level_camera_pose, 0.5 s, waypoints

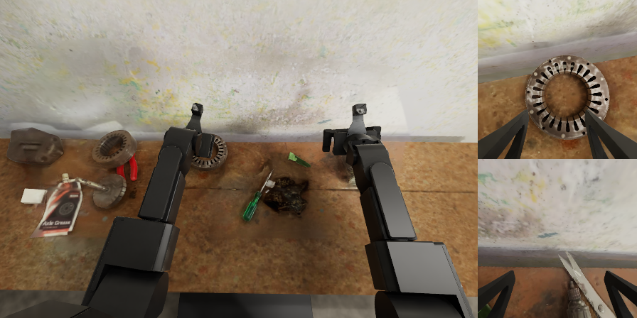R 317 519 389, 11 55 82, 99 -15 -4, 99. L -126 553 369, 3 86 51, 98 7 -18, 62. Base. Camera 639, 0 87 50, 100 0 0
R579630347511555582599485496099 L468638342503586551598507482062 B500500500

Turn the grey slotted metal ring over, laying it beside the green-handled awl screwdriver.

L486642341510593535596500473064
